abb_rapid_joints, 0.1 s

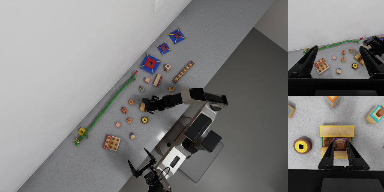R joints 47 132 -98 23 -20 20, 375 13 69, 46 19 -87, 38 -93 0, 30. L joints -11 40 -43 4 -4 0, 215 286 379, 97 -22 -11, -22 -97 -5, 99. Camera 294 142 1303, 11 -12 -99, -75 -67 0
T_ROB_R: MoveAbsJ [47.0,131.6,-98.1,23.5,-19.7,19.9], vmax, fine, tool0;
T_ROB_R: g_MoveTo 30.1;
T_ROB_L: MoveAbsJ [-11.5,40.1,-43.5,4.0,-4.0,0.5], vmax, fine, tool0;
T_ROB_L: g_MoveTo 99.4;

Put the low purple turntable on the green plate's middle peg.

T_ROB_R: MoveAbsJ [46.7,132.0,-97.4,21.8,-18.7,18.9], vmax, fine, tool0;
T_ROB_R: g_MoveTo 0.0;
